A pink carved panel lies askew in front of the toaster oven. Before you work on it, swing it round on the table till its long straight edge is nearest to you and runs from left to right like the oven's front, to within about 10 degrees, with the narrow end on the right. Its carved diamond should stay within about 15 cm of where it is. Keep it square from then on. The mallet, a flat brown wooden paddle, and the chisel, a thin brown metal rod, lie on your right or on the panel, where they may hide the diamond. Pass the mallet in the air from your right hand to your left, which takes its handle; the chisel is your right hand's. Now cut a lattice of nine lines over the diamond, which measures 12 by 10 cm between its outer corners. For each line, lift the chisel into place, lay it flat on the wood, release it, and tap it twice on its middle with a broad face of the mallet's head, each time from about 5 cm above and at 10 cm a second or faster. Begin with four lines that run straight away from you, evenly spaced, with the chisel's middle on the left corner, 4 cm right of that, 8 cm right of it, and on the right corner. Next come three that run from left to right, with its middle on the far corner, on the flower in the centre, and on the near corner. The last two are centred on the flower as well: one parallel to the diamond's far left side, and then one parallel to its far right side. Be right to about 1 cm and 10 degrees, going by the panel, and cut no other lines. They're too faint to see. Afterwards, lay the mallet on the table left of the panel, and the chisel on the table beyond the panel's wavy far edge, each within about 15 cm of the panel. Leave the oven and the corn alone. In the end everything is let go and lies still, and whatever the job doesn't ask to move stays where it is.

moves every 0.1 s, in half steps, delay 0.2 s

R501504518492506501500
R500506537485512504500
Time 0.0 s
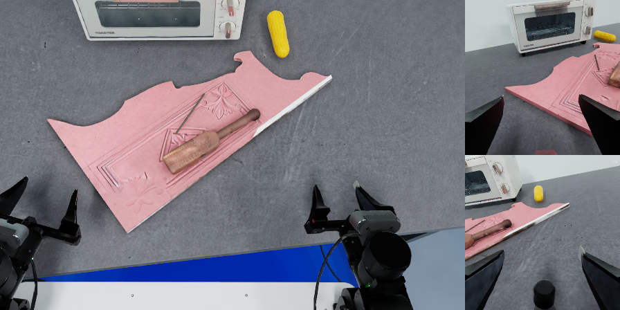C568 R566688315484531594598520510088 L433685312522522595597508475088

R502502578475528507494
R504498612467542511494
R506500636462550511493
R507506642458554513500
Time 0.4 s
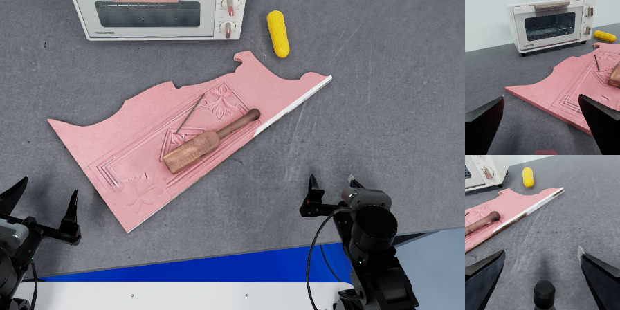C568 R565692326496550586598521492083 L433685312522522595597508475088

R505516638452554514495
R506528629446554512500
R508534623442554512495
R510538617440556510500
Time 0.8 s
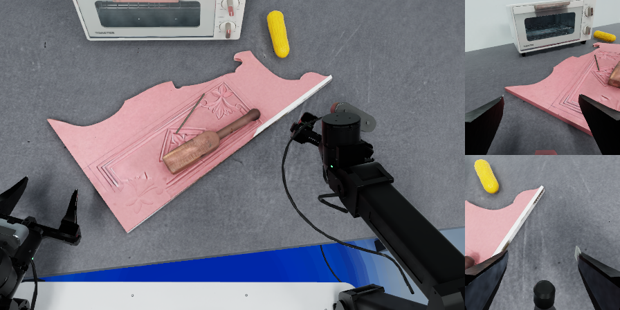C568 R565693355516574566588520457078 L433685312522522595597508475088

R509544606443550510500
R510550594447544508500
R508558573459530505500
R506564552472520501500
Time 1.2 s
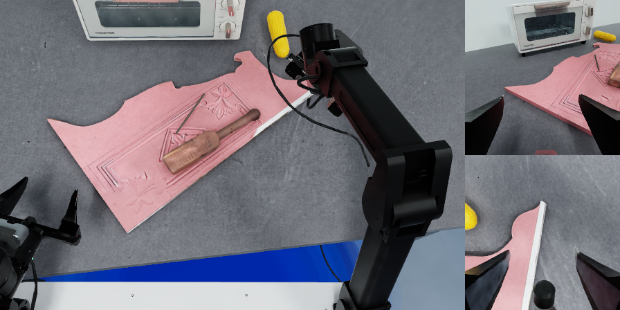C568 R565698381525591534570507429075 L433685312522522595597508475088

R504550528483510500500
R502536514490504500500
R502520501494502498500
R502514497
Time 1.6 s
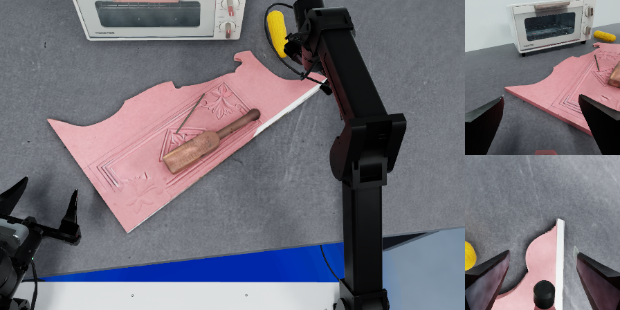C568 R565705390526594522564501423075 L433685312522522595597508475088

R505514494494502498500
R505514494
R505514494
R505514494
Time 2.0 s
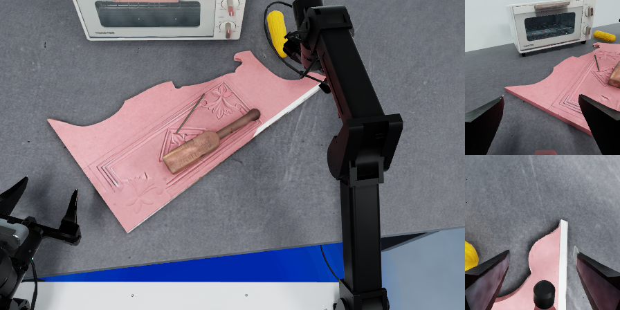C568 R565705391526594522564501423075 L433685312522522595597508475088

R504512495
R501506498
R503502500
hold
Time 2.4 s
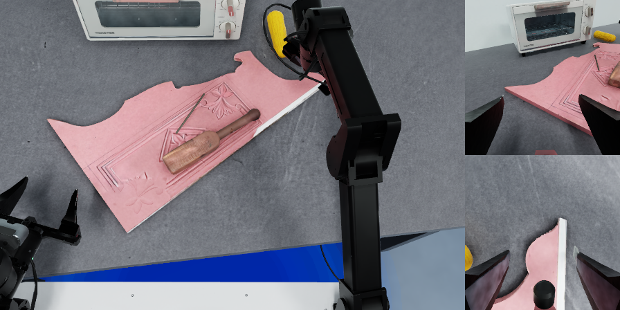C568 R565707390526594520564499423075 L433685312522522595597508475088

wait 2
R498496499
R498492496498500503500
R498492493496500505500
R494494491494498508500
R493500492495498506500
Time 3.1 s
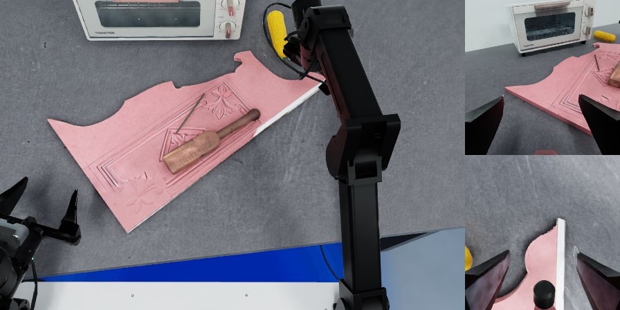C568 R565706390526594520564498423075 L433685312522522595597508475088

R495500496
R496502499
R496502499
R496502499
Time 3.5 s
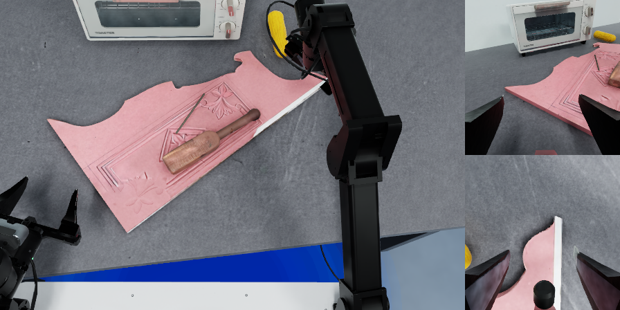C568 R566706389525595518563498423075 L433685312522522595597508475088

R496502499
hold
hold
hold
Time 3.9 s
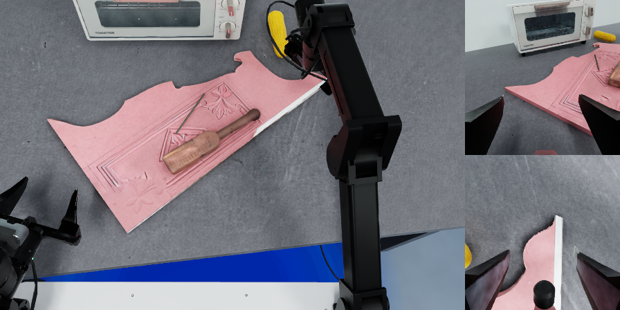C568 R565706389524595518564498423075 L433685312522522595597508475088

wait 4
R497504500
R497508500
R496510499
R494508501
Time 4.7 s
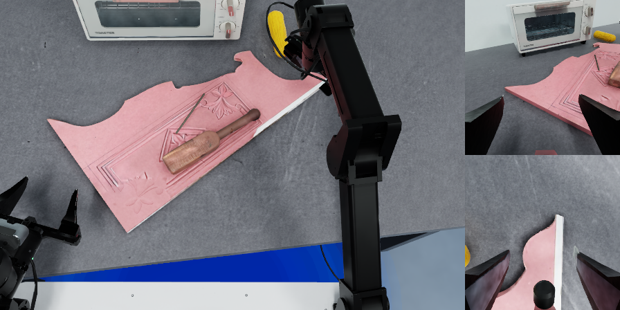C568 R565707388524596517564498423075 L433685312522522595597508475088

R496506502
R498506503
R498504503
R498504503
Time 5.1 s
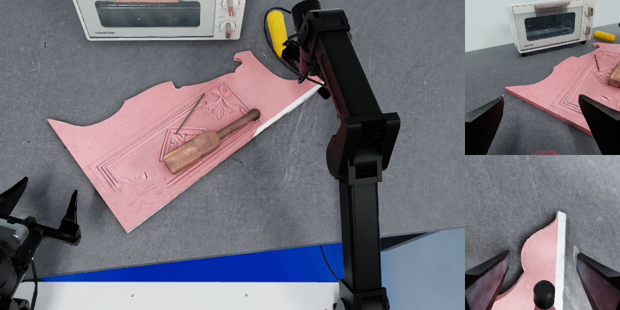C568 R565711388524596516564497424075 L433685312522522595597508475088

R499506502
R499506502
R499510502
R499516502
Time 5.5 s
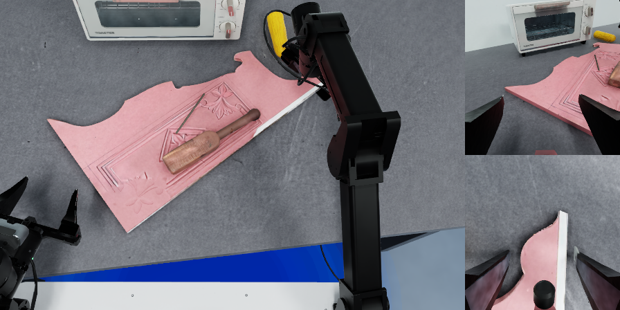C568 R565712389523596518564499424075 L433685312522522595597508475088

R500500500
R500500500
hold
hold
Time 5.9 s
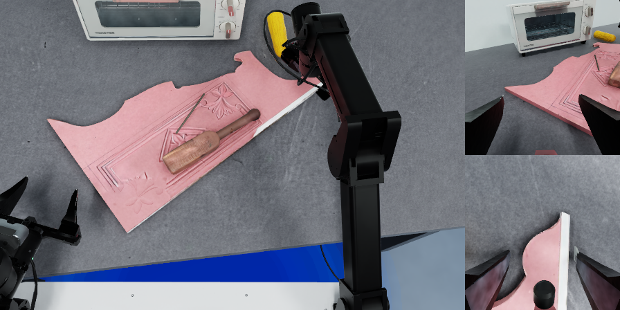C568 R565712389523595518564499424074 L433685312522522595597508475088

hold
R500500497500500500462
R501498498500500500462
R501496498500500500475
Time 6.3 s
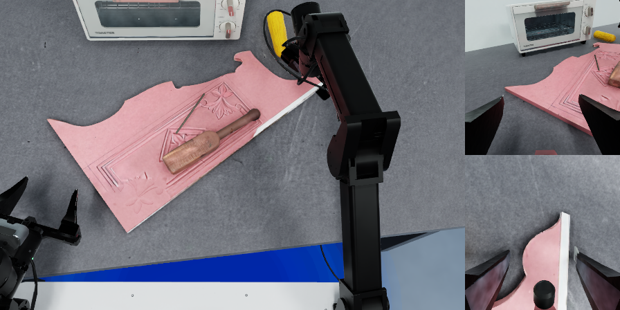C568 R565712389523595519564499424056 L433685312522522595597508475088

R500494497500500500487
R503494492500502500487
R508494486500504500487
R519494464500510500490
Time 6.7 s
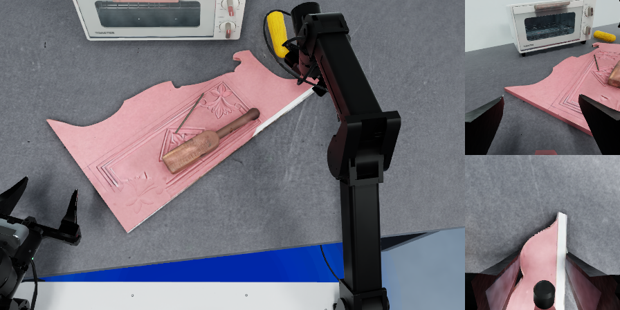C568 R565712389524595519564499423050 L433685312522522595597508475088

R530494445500516500490
R538494429500522500490
R546494422500526500490
R548494419501528498490
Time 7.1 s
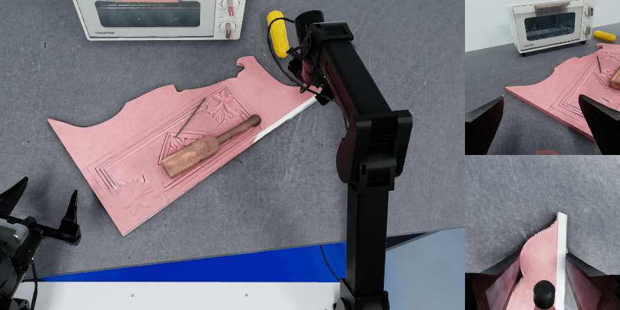C568 R568712380524596517559500419050 L433685312522522595597508475088

R549492417501530496490
R548492416501532496490
R546492415501532496490
R545492412502534494490
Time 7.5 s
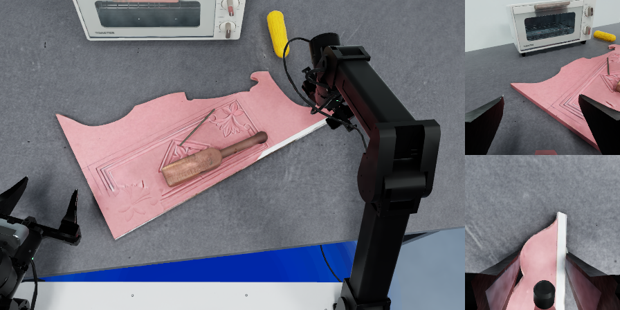C568 R574712365524596513548500412050 L433685312522522595597508475088

R543492412502534494490
R539492410502534494490
R538490411503534492490
R535490409502536491490
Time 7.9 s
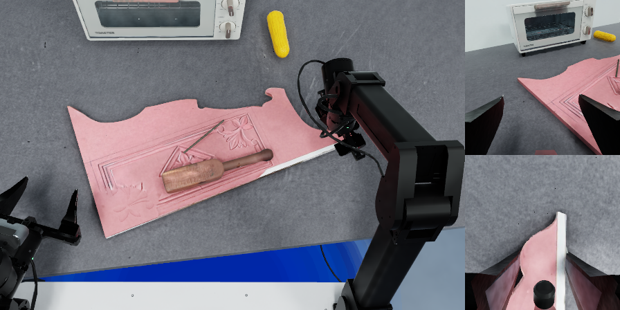C568 R579711347526596508532499405050 L433685312522522595597508475088

R532490409502536491490
R531490411502536491490
R529490414503534492490
R526490435503528492490
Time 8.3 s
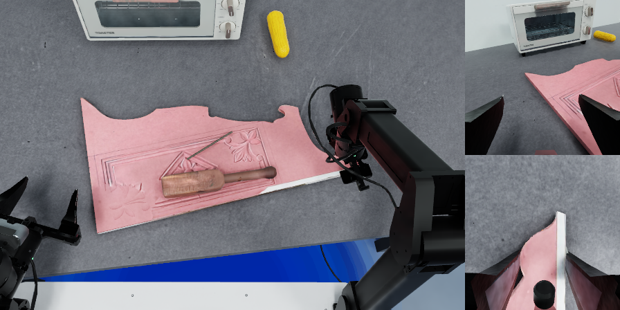C568 R581711332527596504519499402051 L433685312522522595597508475088

R522490454503522492490
R518488479503516492490
R517488490503514492490
R516488495503512492490
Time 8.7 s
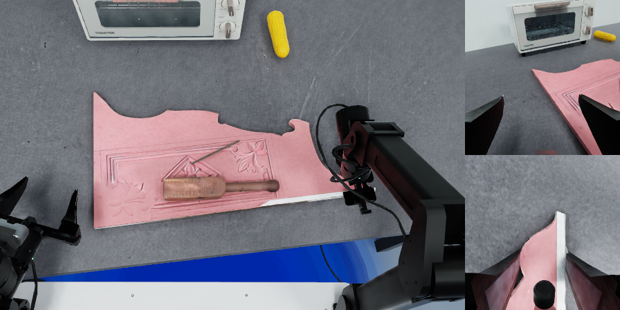C568 R583711323527596501510498401051 L433685312522522595597508475088

R516488495503512492490
R516488495503512492490
R516490495503512492490
R516492499503510492490
R513494502503506492490
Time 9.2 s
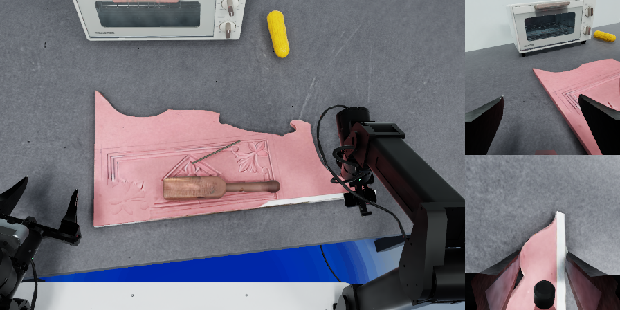C568 R583711323528596500507498400051 L433685312522522595597508475088

R509494504502502494490
R506496505
R504496505
R504496505
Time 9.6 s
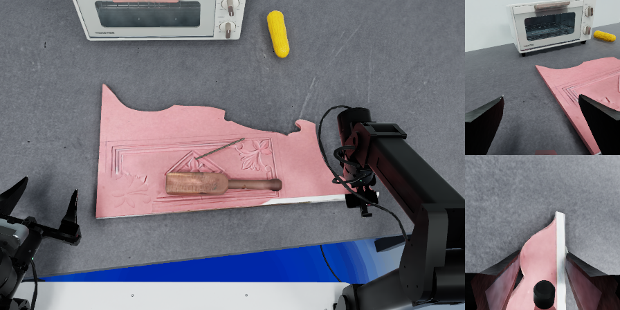C568 R584710322530595499505498400051 L433685312522522595597508475088

R501498506
hold
hold
hold
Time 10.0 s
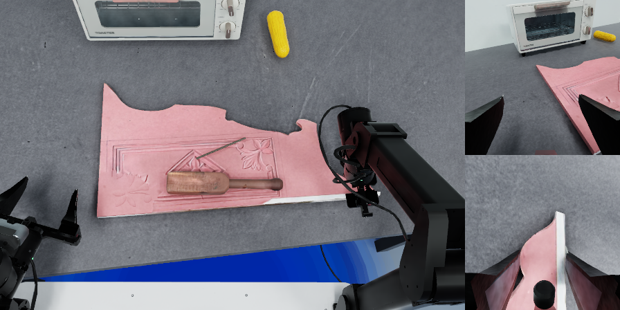C568 R585710322530595500504498400051 L433685312522522595597508475088

R500500503503498500528
R500500503503498500528
R491504498498496506521
R480510490493494510500
R483510490493494510500
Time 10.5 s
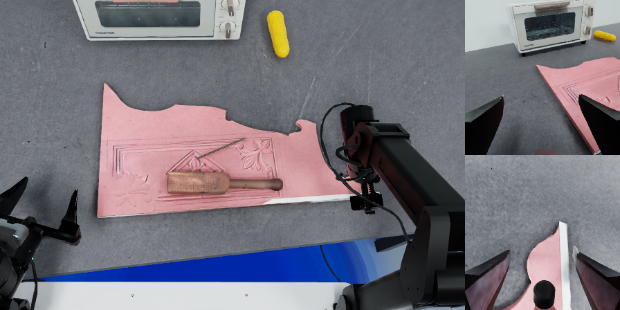C568 R587709324534594503502502400077 L433685312522522595597508475088

R489508492495496506500
R495506494
R496486495
R495466496
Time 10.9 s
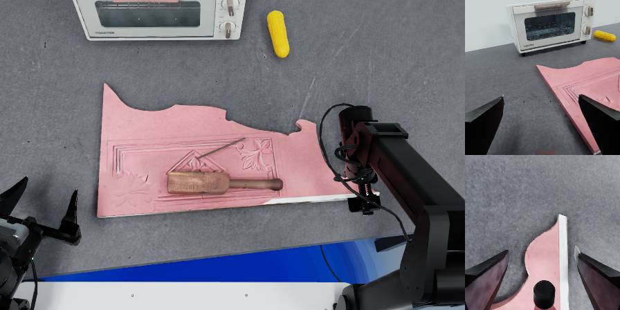C568 R585710323531595502504500400077 L433685312522522595597508475088

R471440499
R446426500
R419436495499492502500
R404452491496486502500
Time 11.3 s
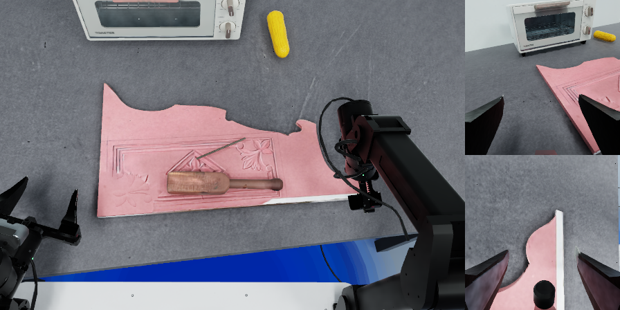C568 R578699324531595502507500400077 L433685312522522595597508475088

R410474491492466507500
R423488493488448509500
R436496495487432510500
R437496498487424510500
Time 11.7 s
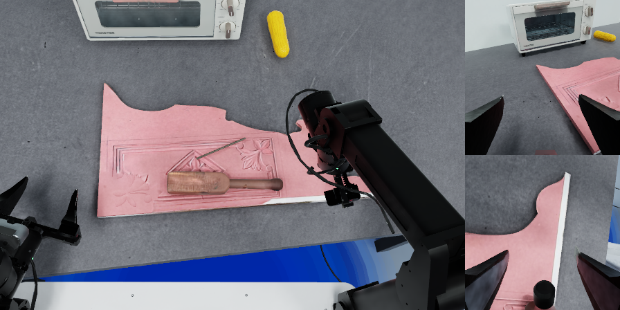C568 R564694322527596504526496404077 L433685312522522595597508475088

R437498501488420513500
R438498504489418514500
R438498504489418514500
R436498502488418513500
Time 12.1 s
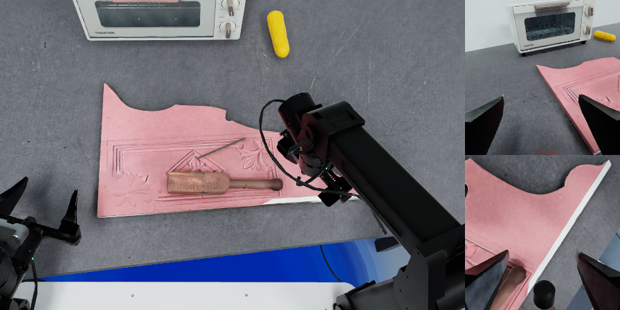C568 R553694321517598505568492428077 L433685312522522595597508475088

R433498503488418513500
R434500501488418513500
R436498500490418513500
R437498498492418511500
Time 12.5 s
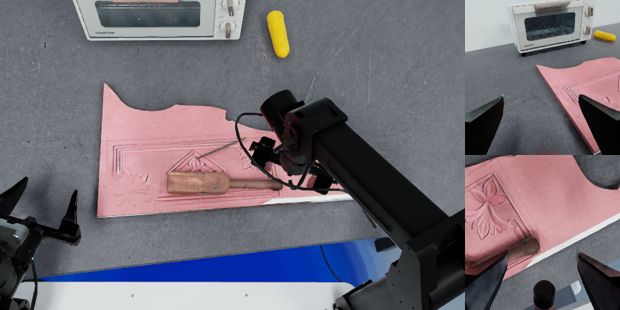C568 R542694321507600503595494470077 L433685312522522595597508475088

R437498498494418508500
R436498500496416505500
R436498500498416503500
R436498500499416502500
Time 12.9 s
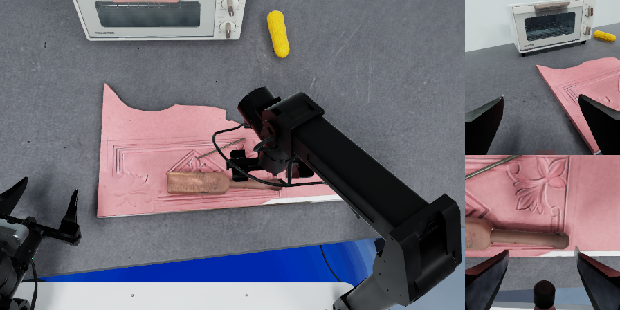C568 R529694320502600499596498527077 L433685312522522595597508475088

R437500498500416503500
R437498498500416503500
R436498500500418503500
R436498500499418502500
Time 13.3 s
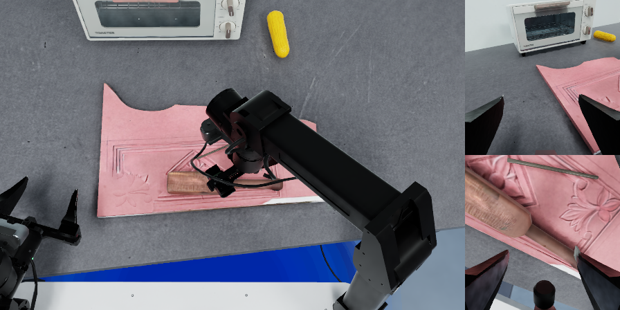C568 R520694320502600499574499567077 L433685312522522595597508475088

R437500501499416502500
R438500499499416502500
R445500497499426502500
R452500497499436502500
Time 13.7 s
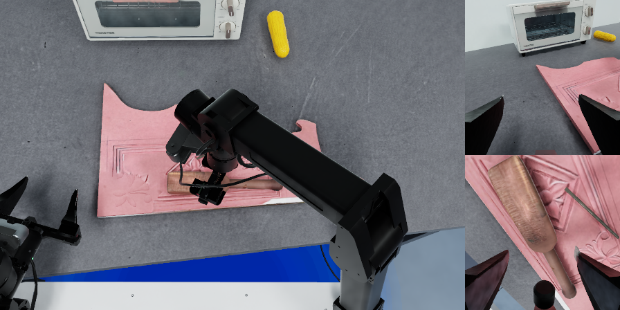C568 R509694321502600499532500595077 L433685312522522595597508475088

R470500497499460502500
R481500499499478502500
R491500498499492502500
R493500500
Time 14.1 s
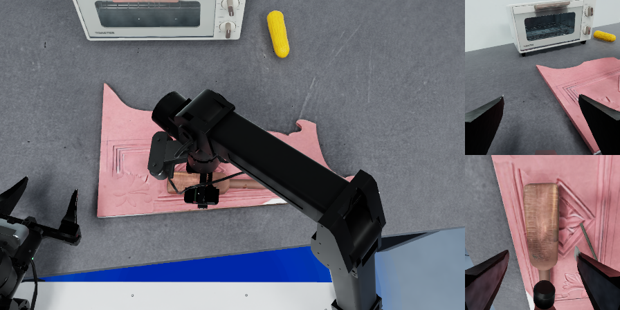C568 R503694321503600500503500600077 L433685312522522595597508475088

R493500500
R494500498
R494502498
R494502498
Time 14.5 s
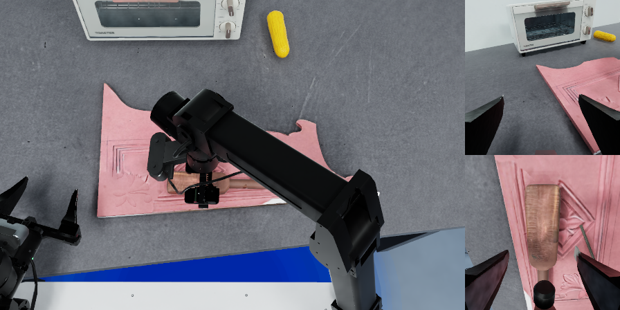C568 R503694321503600500502500600077 L433685312522522595597508475088

R494500498
R496500499
hold
hold
hold
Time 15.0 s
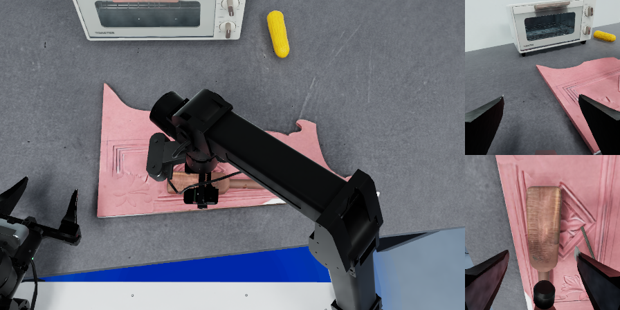C568 R503694320502600499502501600077 L433685312522522595597508475088

R502512501502498501500
R502522501
R504542501500496500500
R505554504
R505554504500496500460
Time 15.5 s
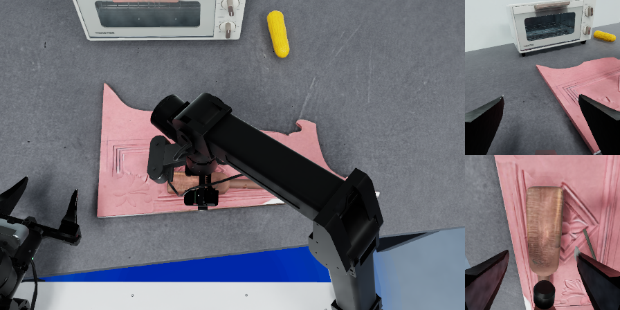C568 R503699320502600499501501600077 L433685312522522595597508475088

R502546504502498501460
R500526503502500501460
R499514502499500502460
R500512503500500500460
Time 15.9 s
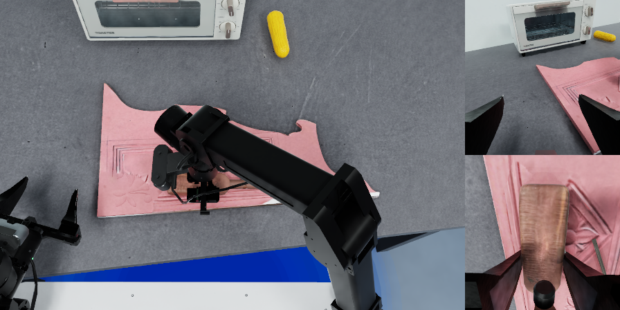C568 R503706321501600499499501600045 L433685312522522595597508475088

R502512501500500500460
R499512502500500500460
R499512502
R500512503
R502512501
R500512500
R500512503
R500512503
R500512503
R499496502
R500480500
R503456502500510500490
R506436502500520500490
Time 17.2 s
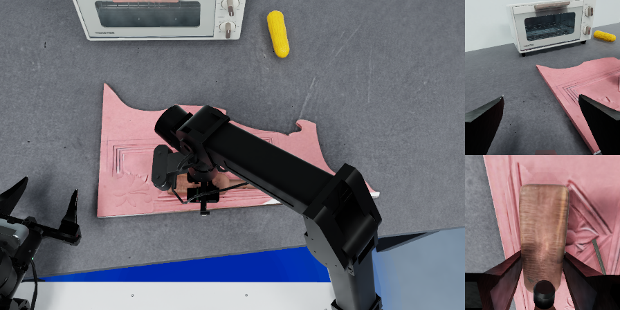C568 R503704321501600499499501600045 L433685312522522595597508475088

R511444506500544500490
R514460508500564500490
R517478510498578499490
R516482512498584499490
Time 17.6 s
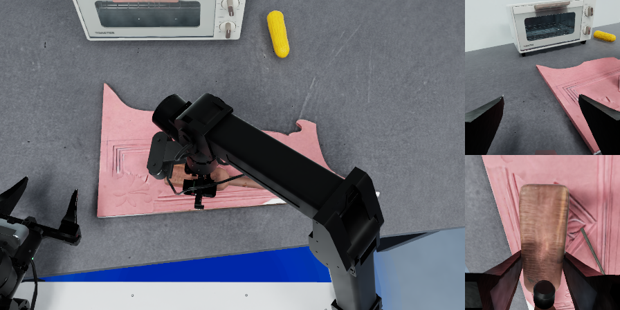C568 R503697322501600499525501597045 L433685312522522595597508475088

R513484512500586500490
R513488512501588498490
R515488514501588498490
R515488514501588498490
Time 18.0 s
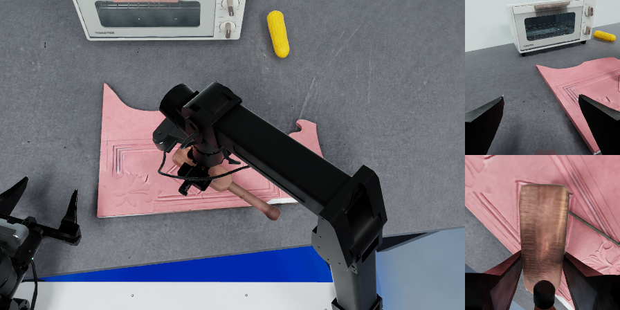C568 R505695323500600499565501576045 L433685312522522595597508475088

R516488515501586498490
R516488515501588498490
R516488515501588498490
R516488515500588497490
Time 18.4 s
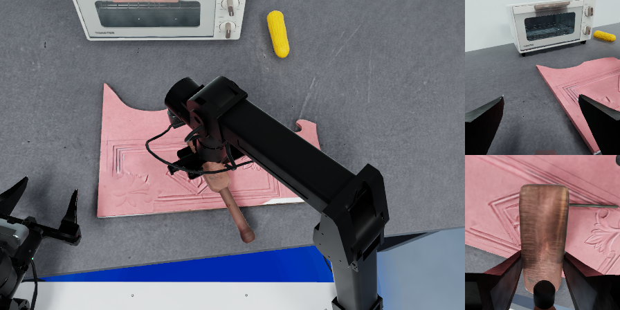C568 R507693325500600499594500534045 L433685312522522595597508475088

R516488515500588497490
R515488514501586498490
R516490515501586496490 L515498504496508502491
R516488515502588497490 L531494505492514504491
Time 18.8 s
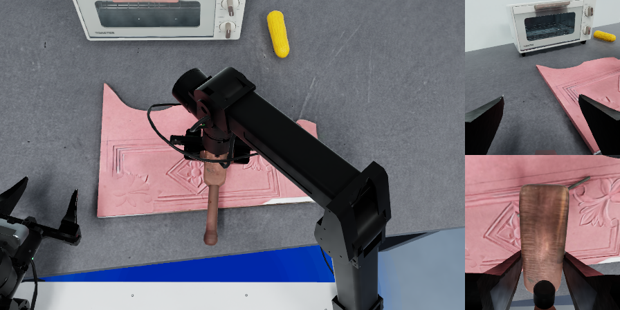C568 R508692328500600498597500476045 L434685312523524594596508475086

R519488514502588497490 L572478514488534509485
R519488514501588496490 L603466522484550511490
R519486514501584496490 L626462528479562515485
R518488513501582496490 L639460528476568515490
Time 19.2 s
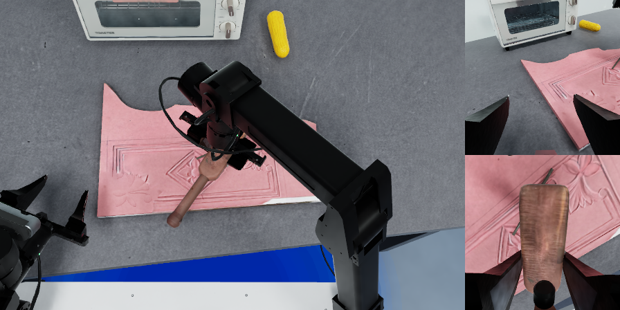C568 R509690330500600499577499436045 L445685314538536586590509457071

R517492510501564496490 L643464526475570517485
R514494508501550496490 L641472522474570515489
R512496504501528496490 L621482515474562515493
R512496501501514496490 L604484510476554515500
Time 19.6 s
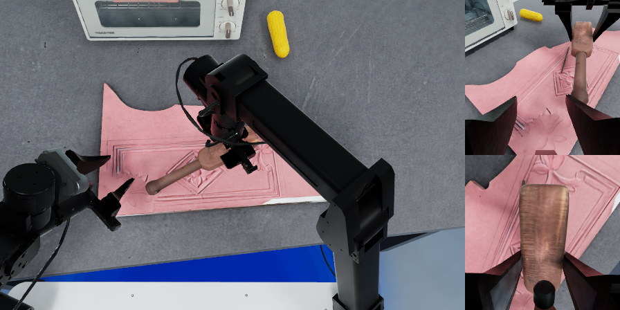C568 R510689332500600499544499410045 L474678321566555551559504419052

R512498501501504496490 L566492502483536510500
R512498501 L535500496489522504500
R512498501 L512504494496510502500
R509498502 L506500495499506502500
